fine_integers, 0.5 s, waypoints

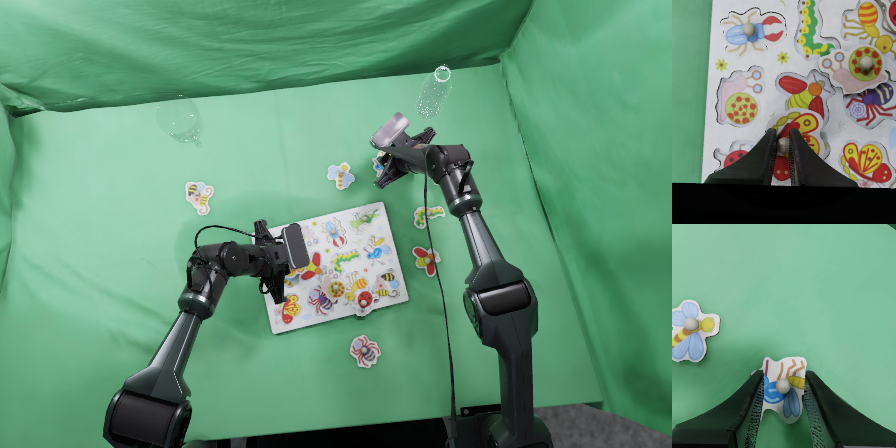R 582 -152 39, 38 33 -86, 65 -76 0, 26. L 373 79 55, 8 -39 -92, -98 -19 0, 11. Camera 251 -7 1037, 19 -2 -98, -10 -100 0
58247,-15164,3913,-26913,-9939,-7301,2639,37288,7948,5546,21959,-18187,4539,1103

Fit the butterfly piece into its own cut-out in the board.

58247,-15164,3913,-26911,-9939,-7313,2764,32768,8094,6568,28268,-11124,5253,0
